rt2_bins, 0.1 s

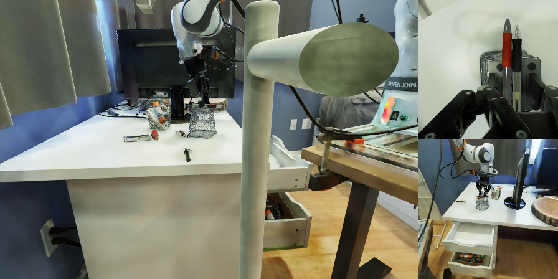R 465 405 123, -20 -16 -97, -62 78 0, 44. Camera -286 789 250, 84 -45 -31, -48 -88 0

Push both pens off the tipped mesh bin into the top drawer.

0 128 128 128 128 128 128 139
